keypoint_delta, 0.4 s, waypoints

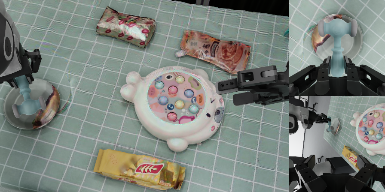R 152 589 285, -85 52 5, 53 84 14, 85. L -294 764 409, -1 100 -2, -93 -1 -36, 26. Camera 842, 0 90 43, 100 0 0

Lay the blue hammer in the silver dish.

R500500500 L502514497529501509480500490
